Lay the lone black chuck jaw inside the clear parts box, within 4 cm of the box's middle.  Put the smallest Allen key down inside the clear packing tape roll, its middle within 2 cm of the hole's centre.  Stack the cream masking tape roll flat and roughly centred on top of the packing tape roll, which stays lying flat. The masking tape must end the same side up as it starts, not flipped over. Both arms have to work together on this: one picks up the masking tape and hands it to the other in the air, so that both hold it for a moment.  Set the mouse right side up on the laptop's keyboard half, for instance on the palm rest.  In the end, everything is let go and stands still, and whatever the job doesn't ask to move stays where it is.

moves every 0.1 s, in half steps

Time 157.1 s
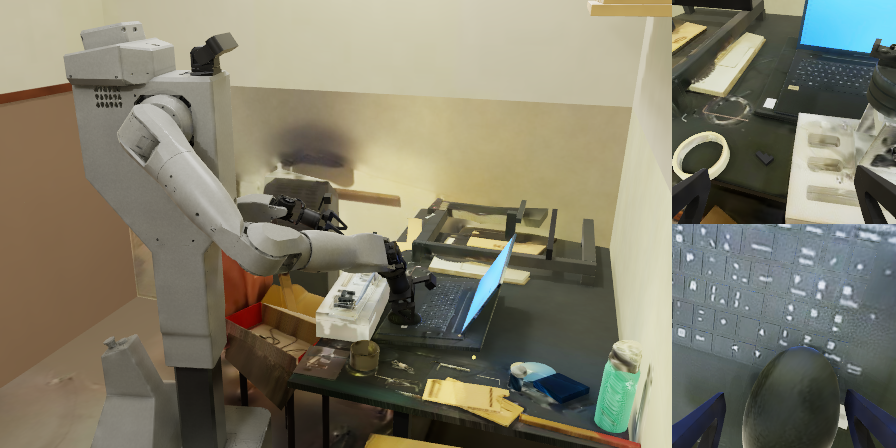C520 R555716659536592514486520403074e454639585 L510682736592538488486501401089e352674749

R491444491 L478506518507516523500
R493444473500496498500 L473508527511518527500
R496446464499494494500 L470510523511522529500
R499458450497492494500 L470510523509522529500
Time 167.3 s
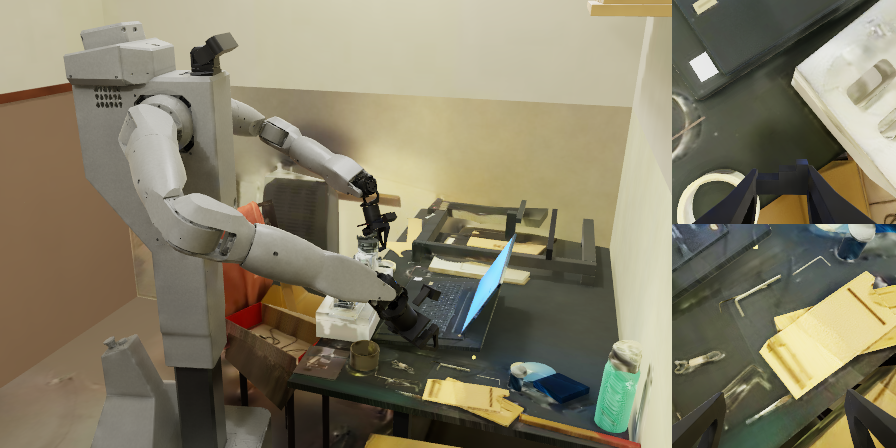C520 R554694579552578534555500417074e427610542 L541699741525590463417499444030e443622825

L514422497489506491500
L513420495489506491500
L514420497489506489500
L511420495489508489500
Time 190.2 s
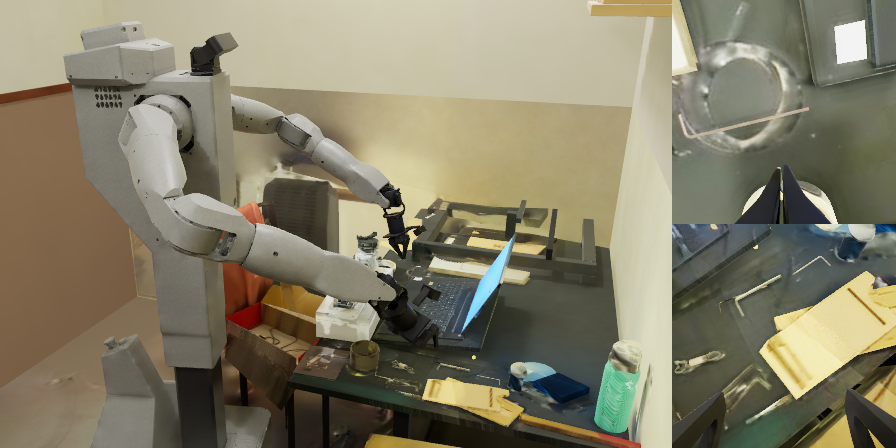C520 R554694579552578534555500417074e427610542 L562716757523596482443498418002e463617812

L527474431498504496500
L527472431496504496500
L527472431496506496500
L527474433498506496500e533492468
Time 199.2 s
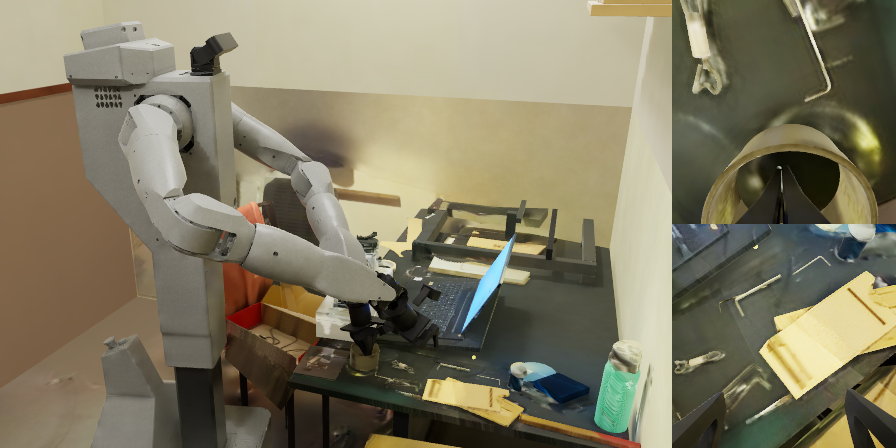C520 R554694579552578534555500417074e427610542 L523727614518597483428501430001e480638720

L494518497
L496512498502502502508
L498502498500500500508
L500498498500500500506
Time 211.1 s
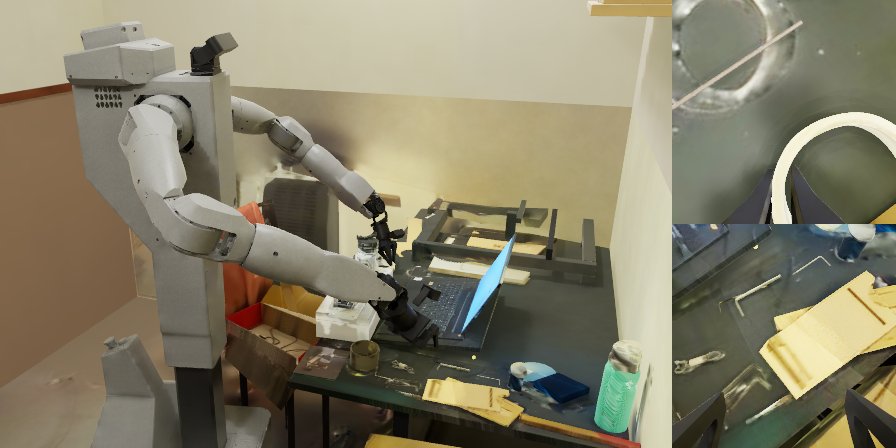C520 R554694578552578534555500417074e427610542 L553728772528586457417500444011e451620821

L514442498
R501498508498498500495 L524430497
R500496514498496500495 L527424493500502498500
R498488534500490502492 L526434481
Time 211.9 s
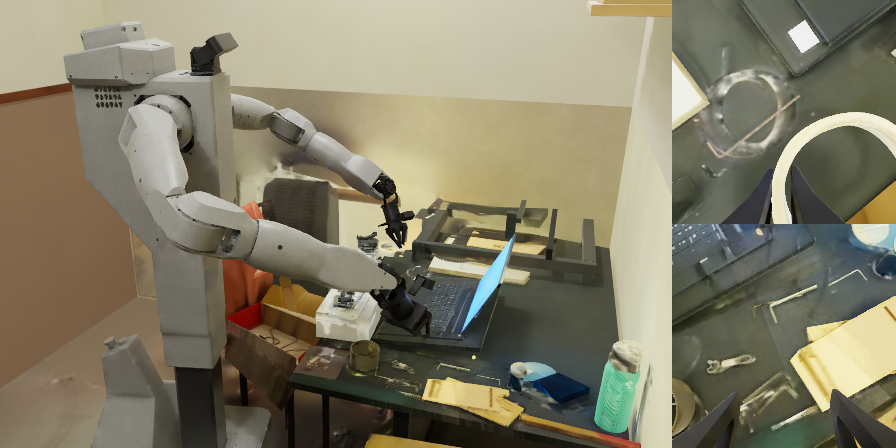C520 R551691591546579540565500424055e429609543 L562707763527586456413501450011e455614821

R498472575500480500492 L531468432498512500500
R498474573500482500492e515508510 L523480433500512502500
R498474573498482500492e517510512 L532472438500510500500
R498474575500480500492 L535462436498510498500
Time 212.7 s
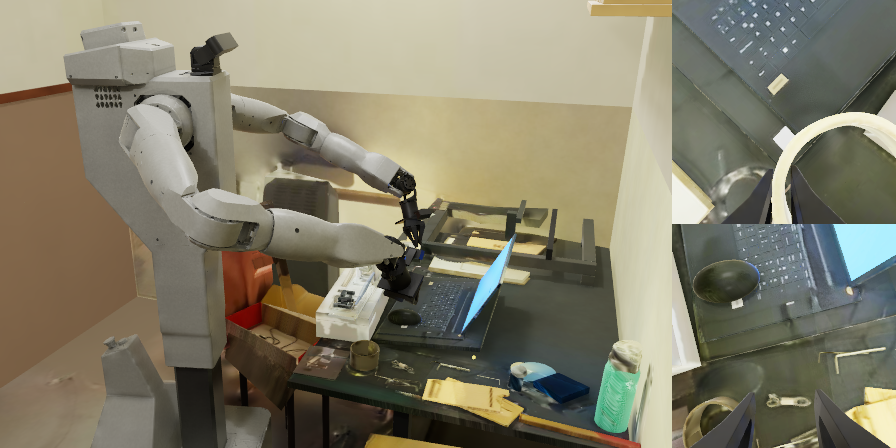C520 R549684617532581549583501444037e437609548 L572697738519586452407500464011e469615808

R502468574500482498500 L519478432500510500500
R500474574498482498500e529508523 L517478432500510500500e528512461
R498480575498482500500e531512527 L517480430500510500500e526514459
R504482578500482500500 L508484425498508500500
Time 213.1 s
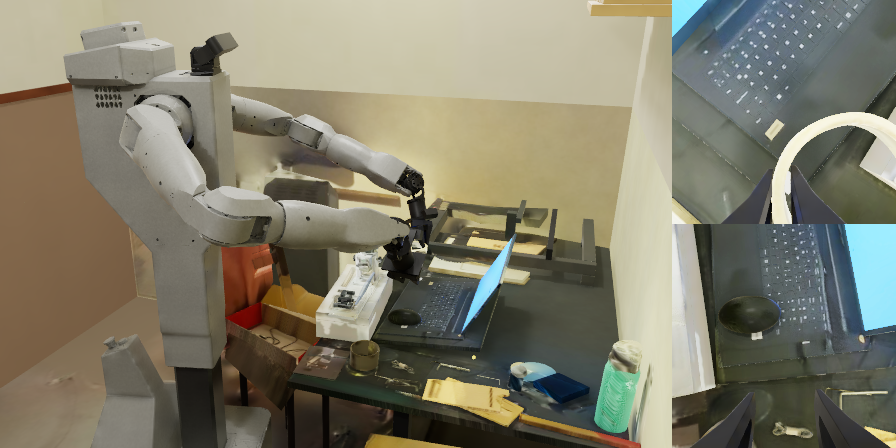C520 R551677629529581551588498453037e442609551 L576693727517586451405502470011e473616801

R498496579498482502500 L500496426500508502500
R502496578496484502500 L500494426500508500500
R508494576496484500500 L502490423498508500500
R514488575498484500500 L504486425498506500500
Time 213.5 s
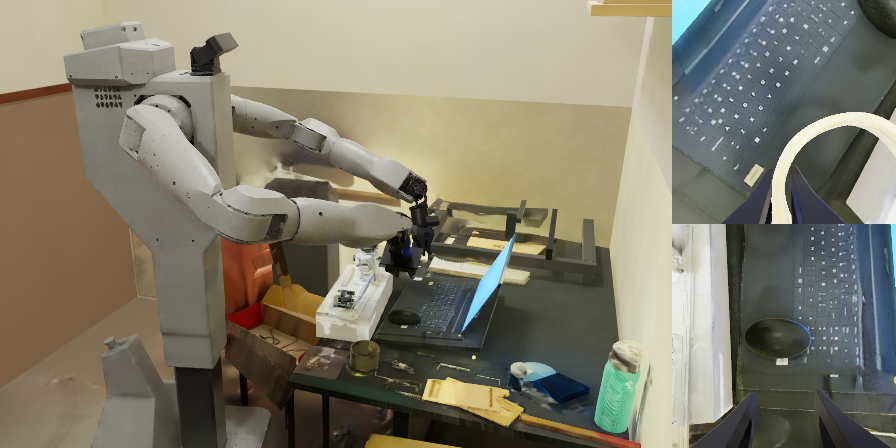C520 R549680644520583552593501464037e449610557 L574694713512586450403500476011e478618794

R514488575498484500500 L504486427500506500500
R514490575496484498500e541510548 L502488425500506498500
R510496575496484500500e540512550 L502488423500508498500e519514454
R510494577498486500500 L499492438500506500500e514514458
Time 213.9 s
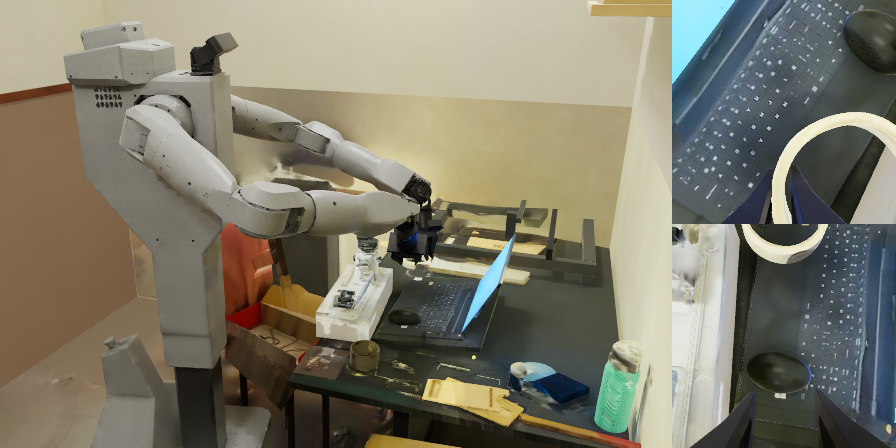C520 R553676659514584552597499476037e459611567 L575692698511586450402501481011e482620785

R506500576496486500500 L501494450
R505502568496486500500 L496500466500502502500
R506502560498488500500 L498500480
R508496535500494500500 L501498490
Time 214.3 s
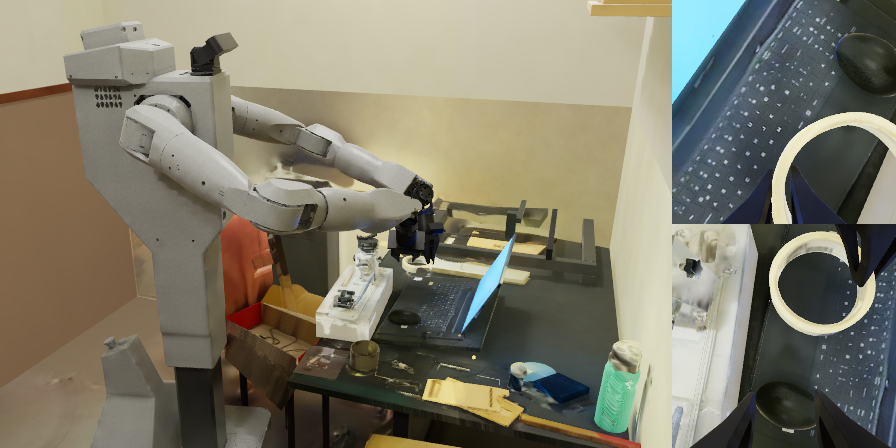C520 R552679672508585552599501484037e465612576 L575692691510586450402501482011e484621781

R507496525500496500500 L503496490500502500500
R506502519498496500500 L502496484
R508504521e508514521 L499496476
R503504524e506516519 L499492474
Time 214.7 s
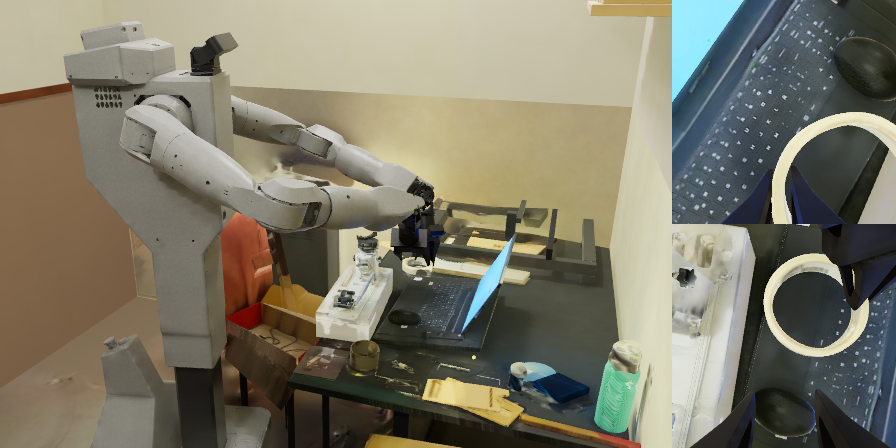C520 R554678675508586551599499486037e467612579 L574693689509586450401500483011e484621779

R501504526502496500500 L501490476498502500500
R498512518 L502492480
R499512510 L505492487
R499508512 L503492490500502500500
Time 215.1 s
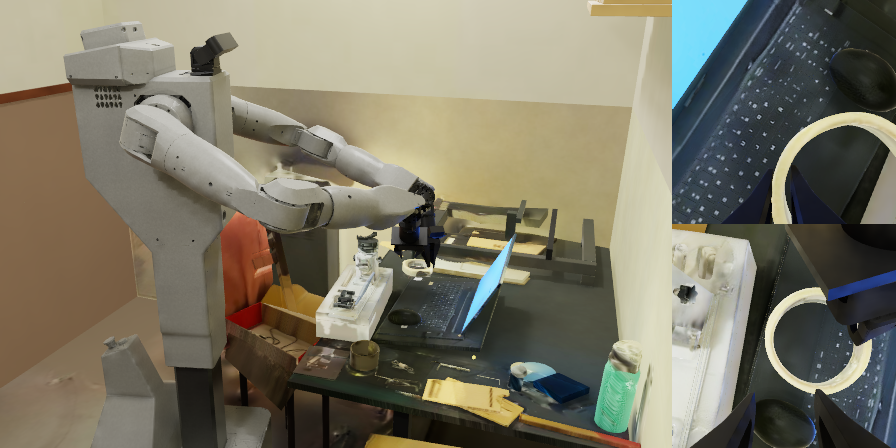C520 R554679678507586551599499487037e469614582 L574693685508586449401500484011e485621777

R501508512500498500500 L503492490
R499508512 L503492490
R499508512 L503492492
R499510510 L504494496
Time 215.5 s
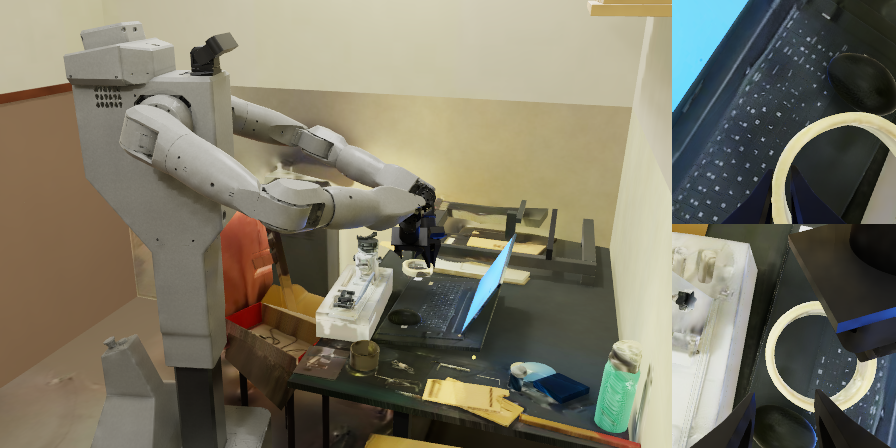C520 R555680680507586551599500488037e469614583 L574692684507586449401499485011e485621776

R501508506 L504494500
R500504504 L504492500
L502492500
L502494500
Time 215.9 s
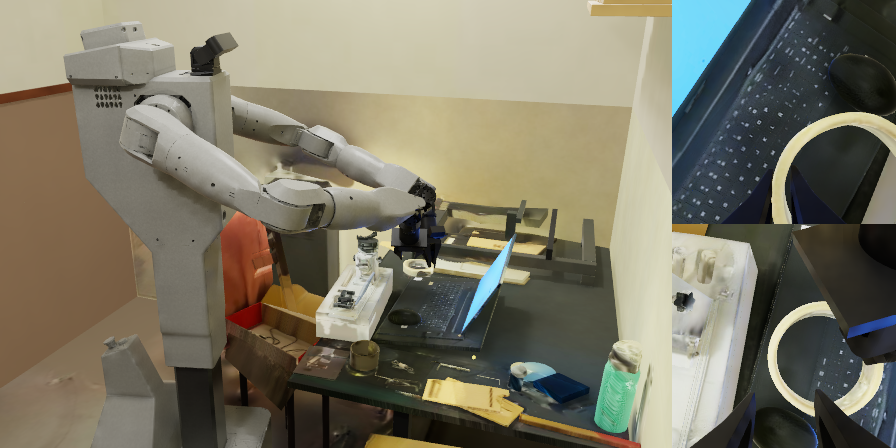C520 R555681680506586551599500488037e469615584 L574692684508586449401500485011e486621775

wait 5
R498504504
R499506506
R496516515
R494524519
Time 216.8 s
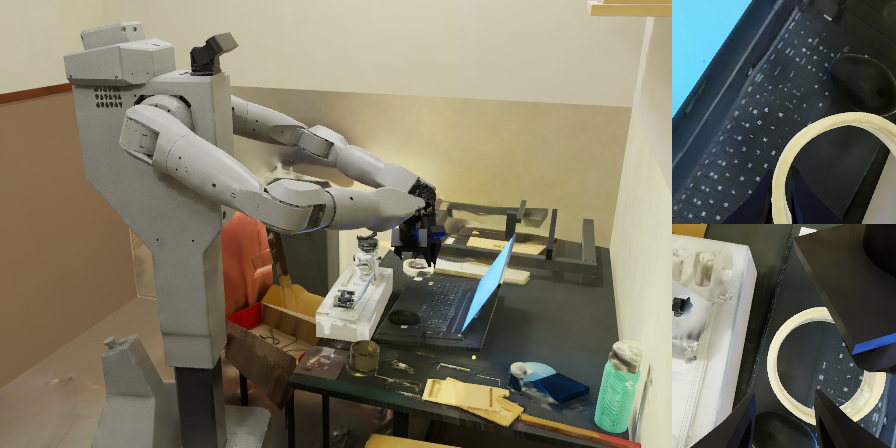C520 R555682682507586551599499488037e470615585 L575692684508586449401500485011e486621775

R492526521
R492524519
R496520515
R497516512
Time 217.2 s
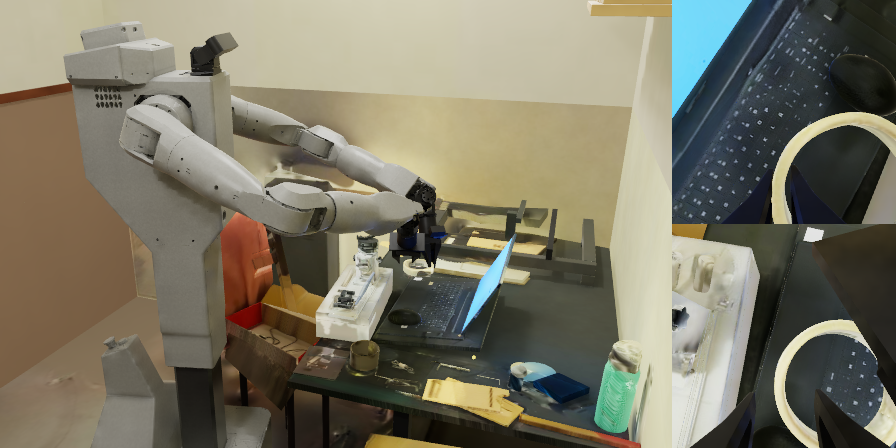C520 R554686685506586551599500488037e470618588 L575692684508586449401500485011e486621775

R497516512
R497516512
R499512508
R499512506
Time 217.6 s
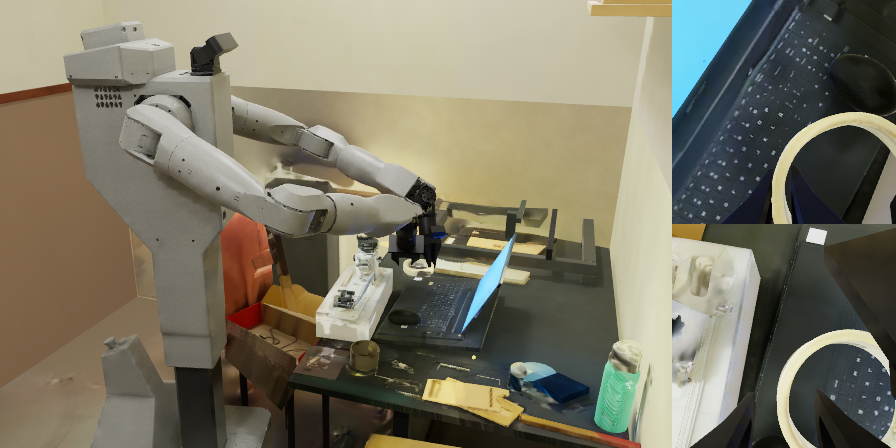C520 R553689687506586551599500488037e470619590 L575692684508586449401500485011e486621775

R501512506
R499512506e497516510
R497512508e497516510
R497514508
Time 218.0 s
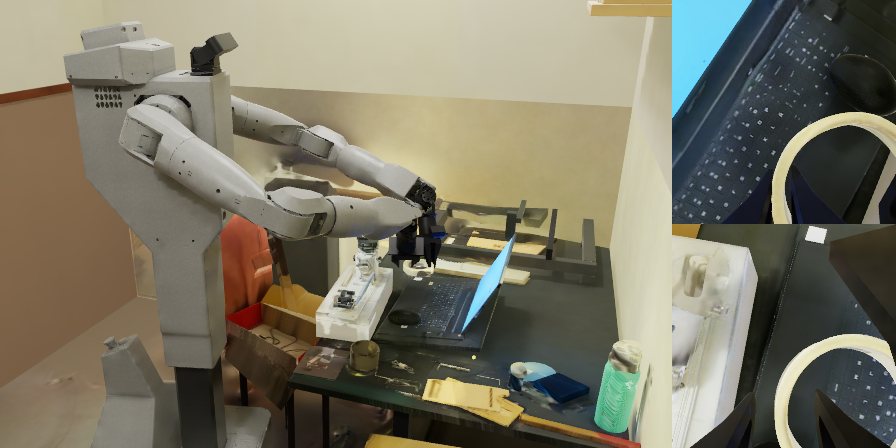C520 R554691688507586551599499488037e470621591 L575692684508586449401500485011e486621775

R500508504500500500494
R500502502500500500494
R498500500500500500488
R498500500500500500488
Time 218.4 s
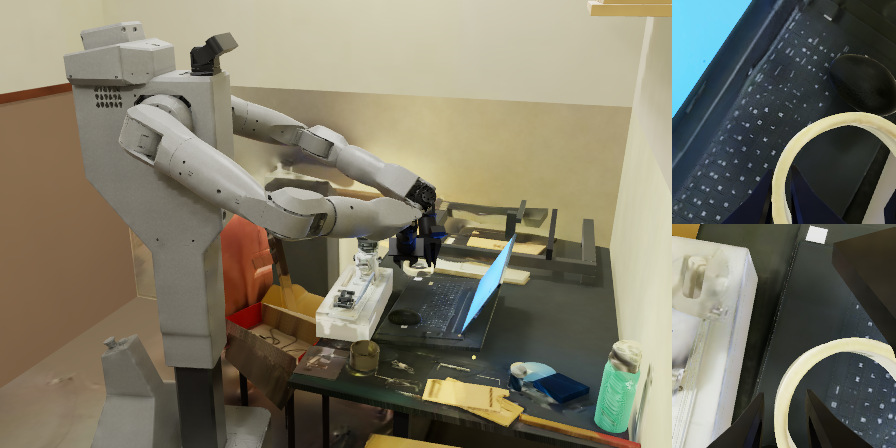C520 R554692689507586551599499488022e470622592 L575692684508586449401500485011e486621775

R500500500500500502488
R500500498500500502490
R500500500500500500492
R500500500500500500493
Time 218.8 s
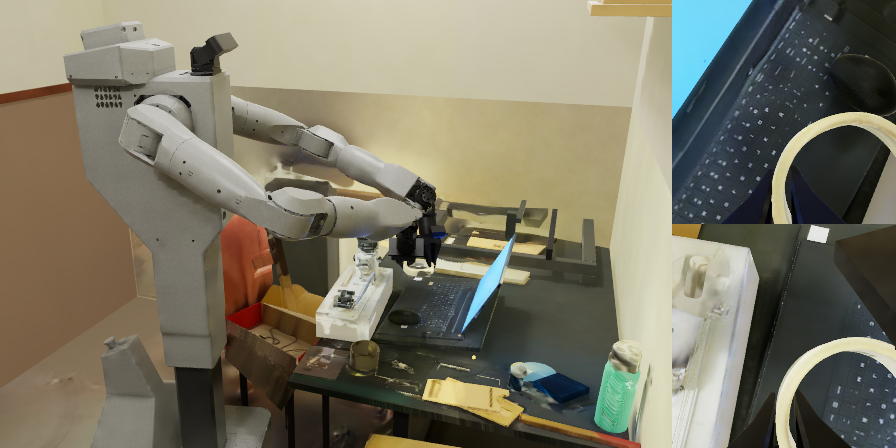C520 R554692688506586551599500489012e470622592 L575692684508586449401500485011e486621775

R498500500500500500495
R500500500500500500495
R498500500500500500504
hold
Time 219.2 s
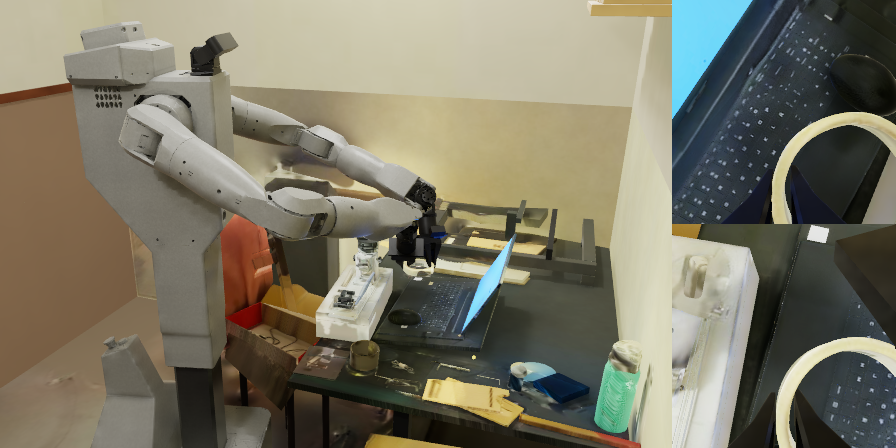C520 R554692688506586551599500489012e470622592 L575692684508586449401500485011e486621775

hold
hold
L500500500500500500526
L500500500500500500526
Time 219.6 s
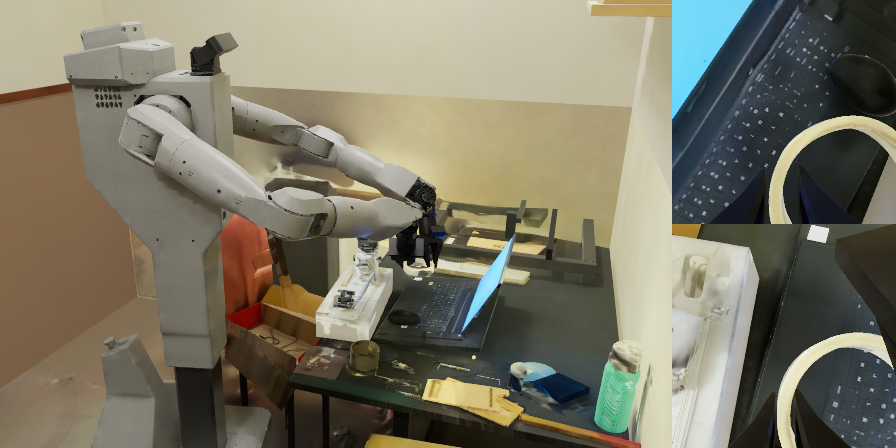C520 R554692688506586551599500489011e470622592 L575692684508586449401500485027e486621775

L500500500500500500516
hold
hold
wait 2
L504494502
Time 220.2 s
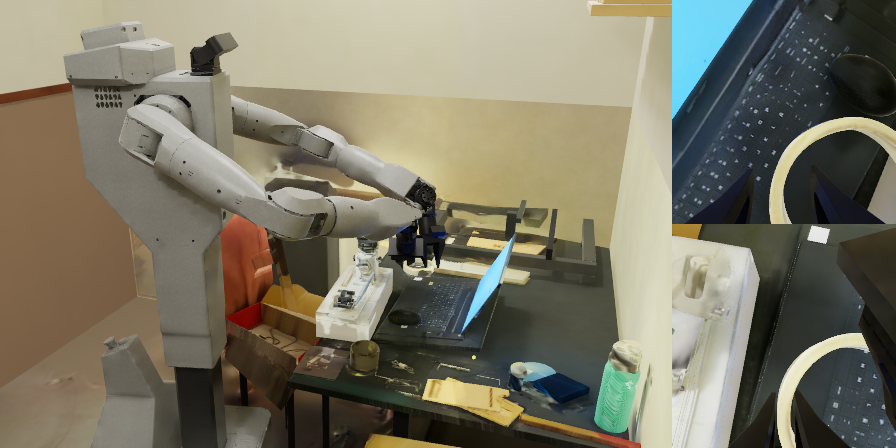C520 R553692689506586551599500489011e470622592 L575692684508586449401500485035e486621775

L510488501
L520476502
L529466505
L528464513498498498500
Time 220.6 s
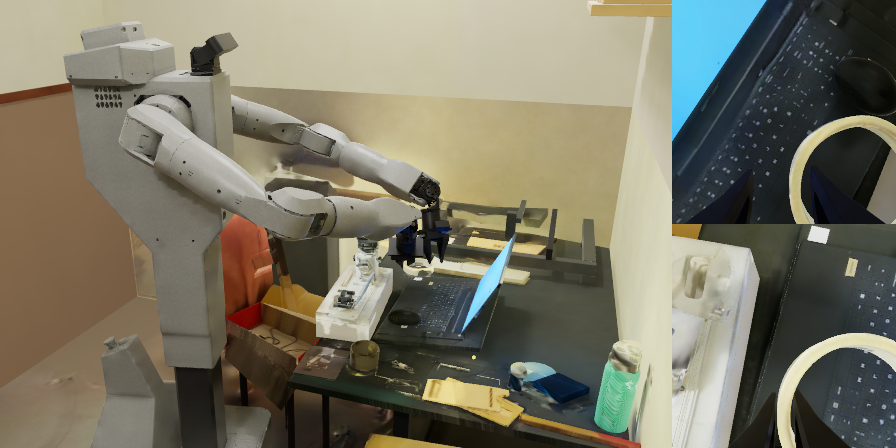C520 R553692689506586551599500489011e470622592 L577688685507586449401499484035e487619775

L523468526
R499500492 L511480547496494498500
R498500484500504500500 L508486572496488498500
R496502464500508500500 L507490582496486498500
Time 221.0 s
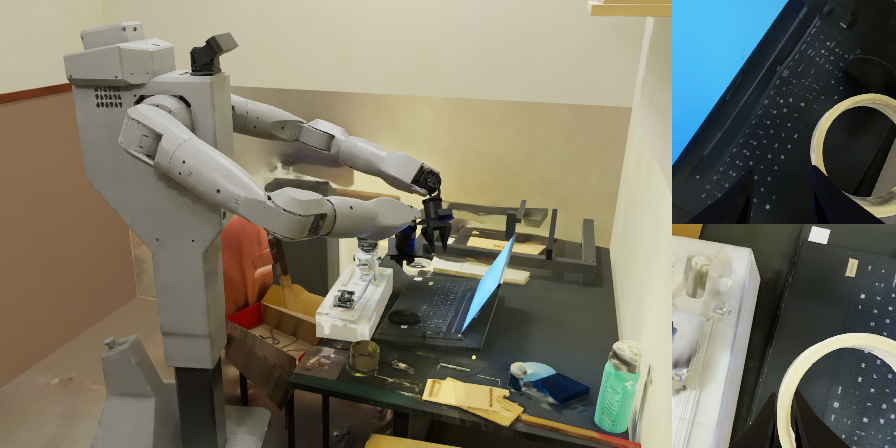C520 R553692688507586551599499488011e469622590 L581681694511584447402501480035e485617781

R494506444498512500500 L500500574498488498500
R496506426498516502500 L495504551498492500500
R495506420500518502500 L494504533
R493504420500518500500e456514446 L496502519498496500500
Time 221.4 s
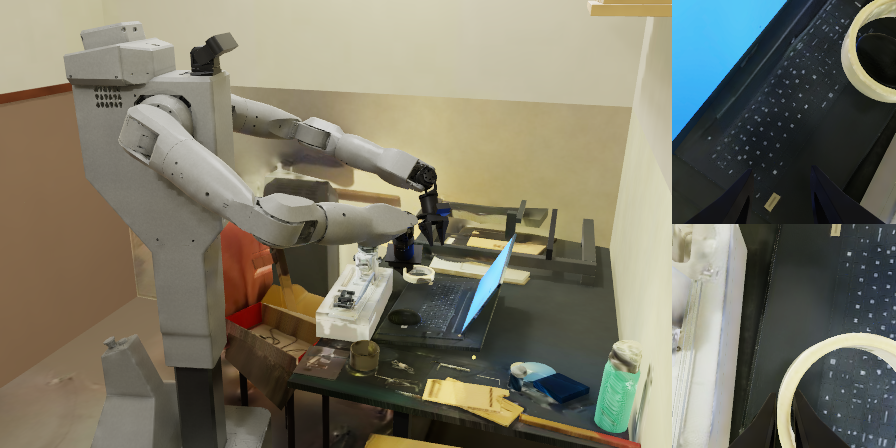C520 R552692675512586550597499478011e464622581 L581681704514584447403501475035e482617788

R489508421500516500500 L500498516e487512511
R488512423500516502500 L498500518e487512511
R488512423498516502500 L495508525500496500500
R490506425500518502500 L495510527
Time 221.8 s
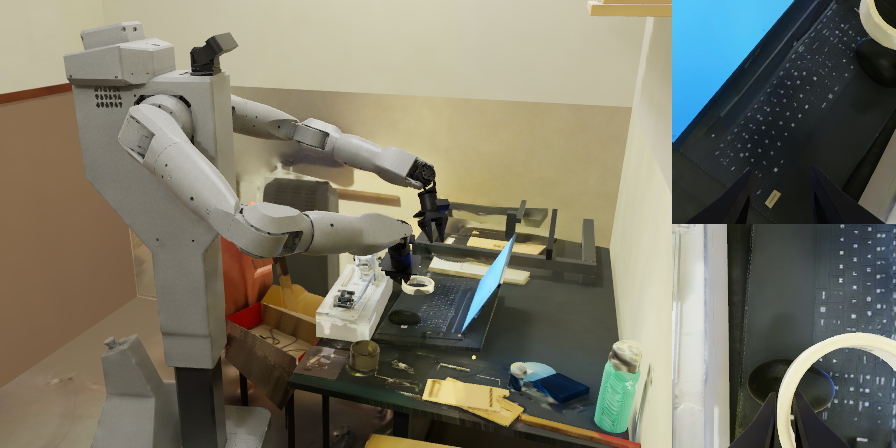C520 R550694662517586548595499468011e456624573 L581679705515582445403501474035e480618790

R492502424500518500500 L497508526498496502500
R490504423500516500500 L500500520
R486508425500516502500 L500500518498496500500
R480508430500518502500 L499502510
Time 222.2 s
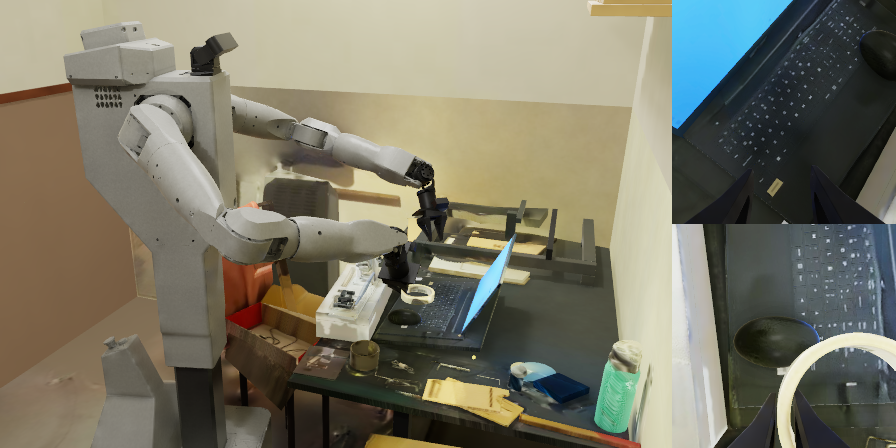C520 R548694647524586546590499456011e447624563 L581679710516582445404500472035e479618792

R475506434498518502500 L497506506
R466506443500518502500 L498506502
R462508448500518500500 L498504500
R451510453500518502500 L498504500
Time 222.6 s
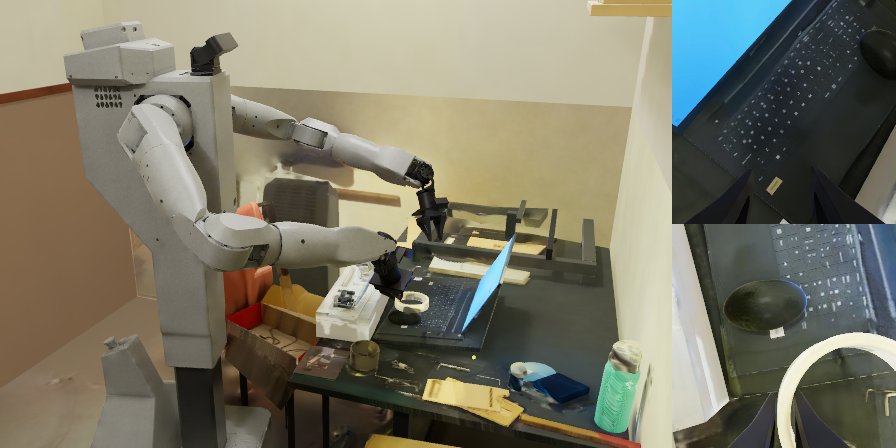C520 R543694636530585543583499445011e437625556 L581680710516582445404500472035e479618793

R443512456500518504500 L498504500
R438512463500520502500
R434510467498520502500
R425512474500518504500
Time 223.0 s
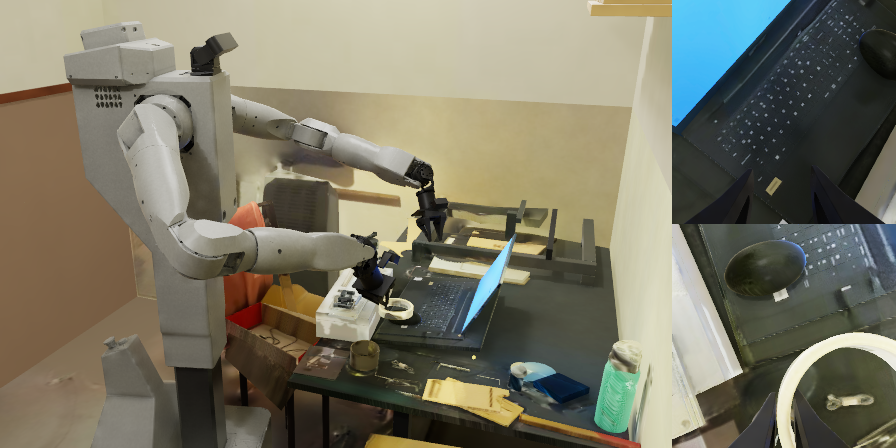C520 R534695630535585538575498434011e427626550 L581680710516582445404500472035e478618793

R423512476500518502500
R429516476500518502500
R429522478500518504500e447486472
R448532482500514502500e466488482
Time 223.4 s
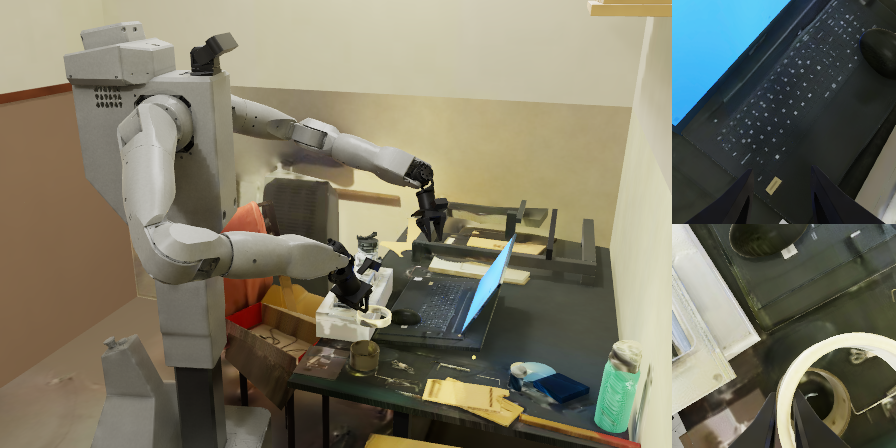C520 R520698626539586533565499424011e415625544 L581680710516582445404500471035e478618793

R462536488500508502500
R491516491
R498514498
R502514498
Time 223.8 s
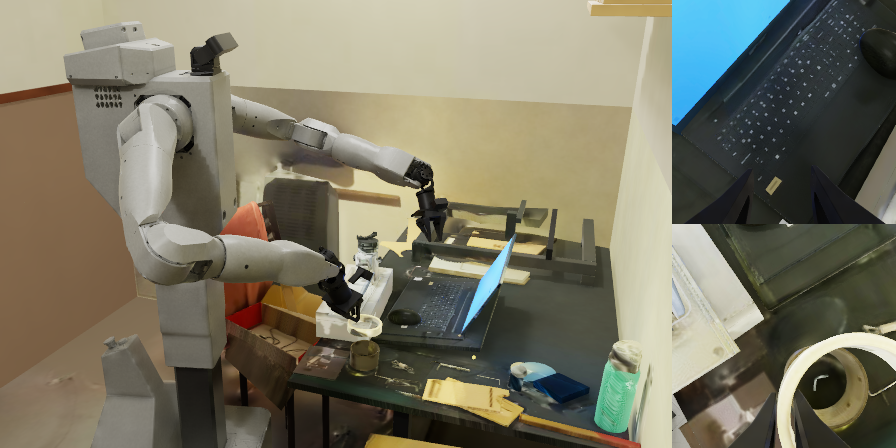C520 R514703624540586531563500422011e411625543 L581680710516582445404500471035e478618793

R502518500
R502520498e510494501
R502522500e510494501
R502518498
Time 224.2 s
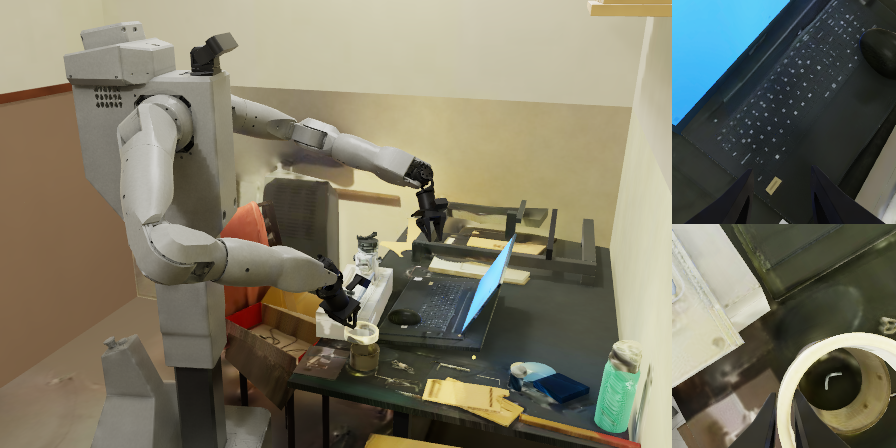C520 R512709625538587532563501422011e412625543 L581680710516582445404500471035e478618793

R514500497
R510504497
R506510497
R504512500
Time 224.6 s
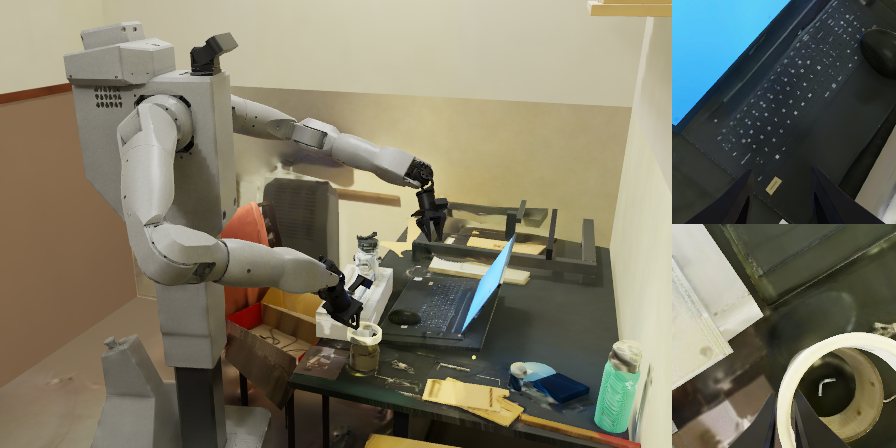C520 R514709624539586532563500422011e412626544 L581680710516582445404500471035e478618793

R504512500
R502514500e510496501
R502510498e508494499
R504502496
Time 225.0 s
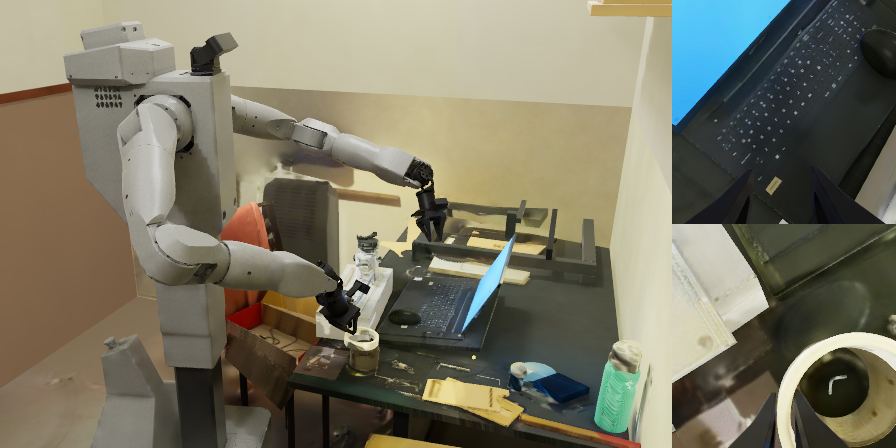C520 R512713625538587532563501422011e413626544 L581680710516582445404500471035e478618793

R514490497
R510494497
R504498498
R504498498
R504498498
R504498498
R504498498
R504500498
hold
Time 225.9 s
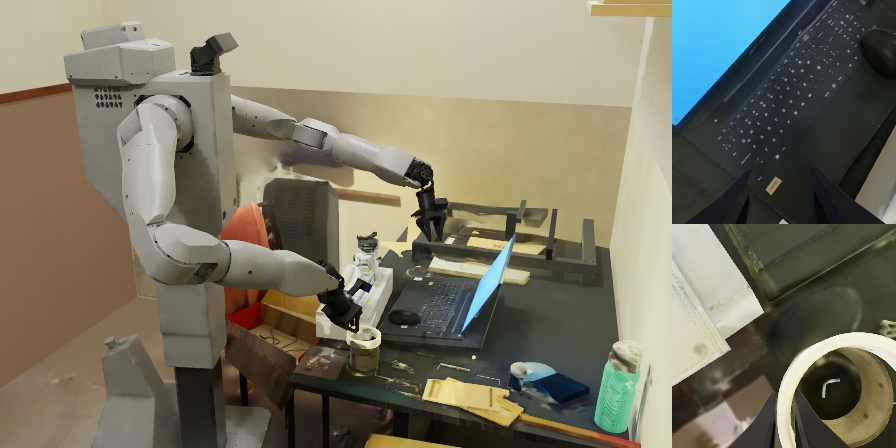C520 R513712624539586532563500422011e413625544 L581680710516582445404500471035e478618793

hold
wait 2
R504504500
R506508501
R504514502
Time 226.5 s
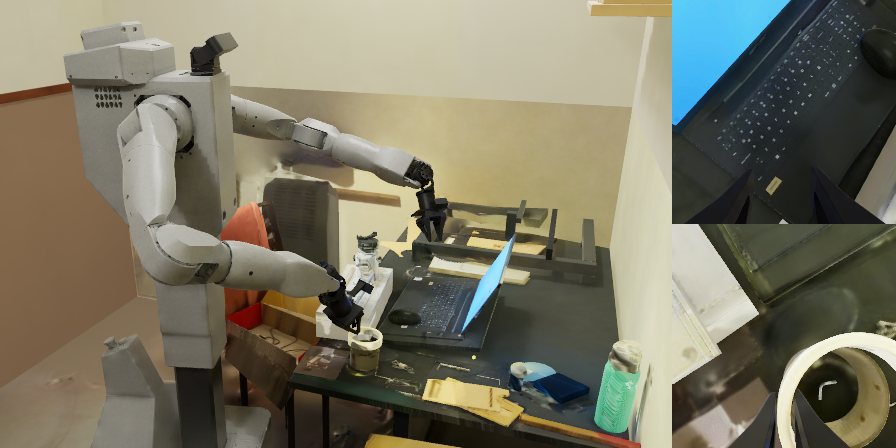C520 R515713624540586532562500422011e414626544 L581680710516582445404500471035e478618793

R502516502
R502514500
R498514500
R496512502
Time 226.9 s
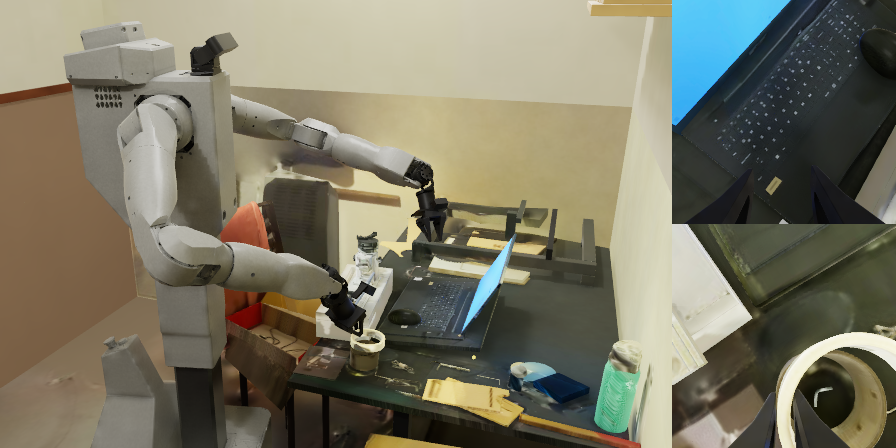C520 R516714624540586532562500422011e415627545 L581680710516582445404500471035e478618793

R494510503
R494506503
R496504502
R496504500
R496504500
R494504501
R494506501
R496504500
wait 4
R496502502
R496504502
R494504503
R492506505
R494506505
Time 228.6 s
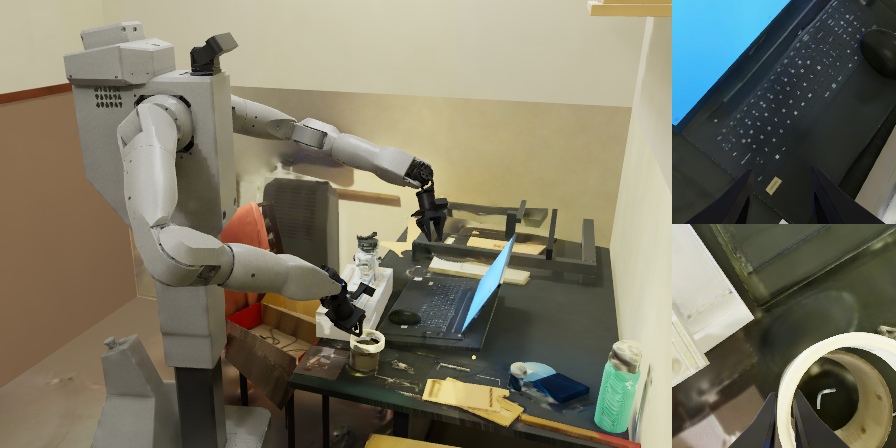C520 R516715624540586532562500422011e415627545 L581680710516582445404500471035e478618793

R494506503
R496504502
hold
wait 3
R496500502
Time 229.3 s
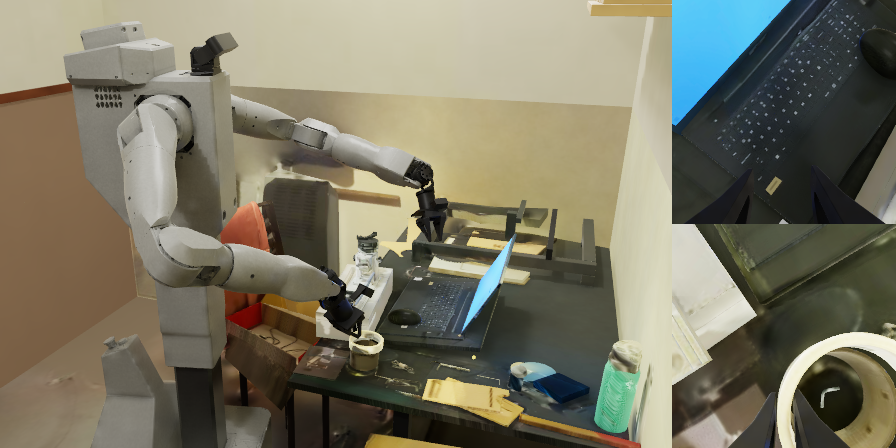C520 R515716624540586532562500422011e414627545 L581680710516582445404500471035e478618793

R494500505
R492500505
R492500505
R496500504500500500520
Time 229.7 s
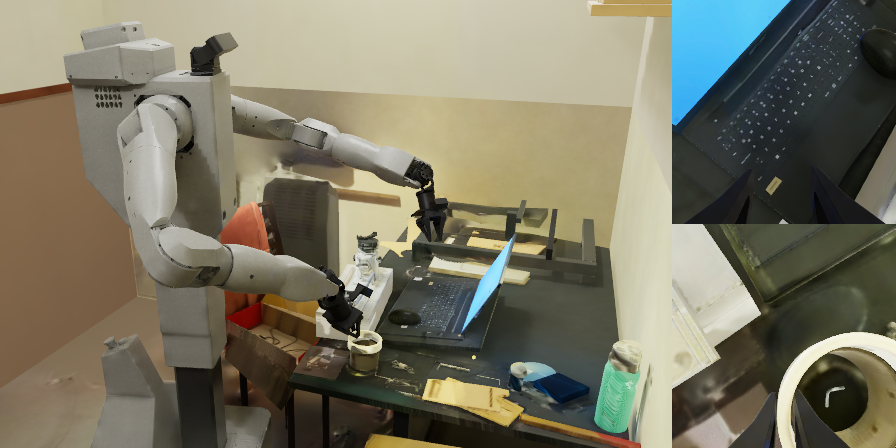C520 R514716625540586532562500422014e414627545 L581680710516582445404500471035e478618793

R498500502500500500520
R498500502500500500514
hold
hold
